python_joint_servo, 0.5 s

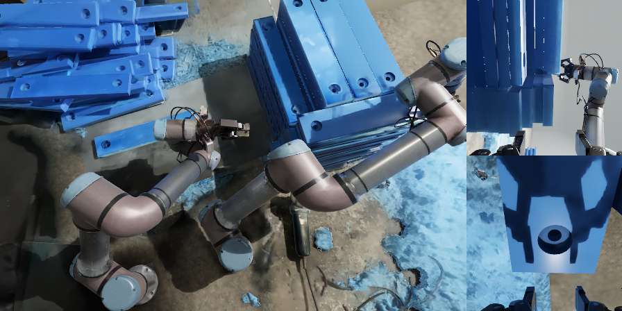R joints 14 -47 29 -101 -99 16, 302 -1040 410, -3 -51 -86, 100 -6 0, 47. L joints 41 -54 92 -219 -149 90, 389 -371 352, -31 -95 0, 0 0 100, 56. Camera 58 -217 1265, 27 -8 -96, -30 -95 0
right.servo_j([0.242, -0.826, 0.507, -1.766, -1.723, 0.278])
right.gripper.move(0.047)
left.servo_j([0.724, -0.935, 1.610, -3.827, -2.604, 1.572])
left.gripper.move(0.056)

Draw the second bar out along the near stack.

right.servo_j([0.242, -0.766, 0.439, -1.766, -1.723, 0.268])
right.gripper.move(0.046)
left.servo_j([0.726, -0.937, 1.612, -3.825, -2.604, 1.572])
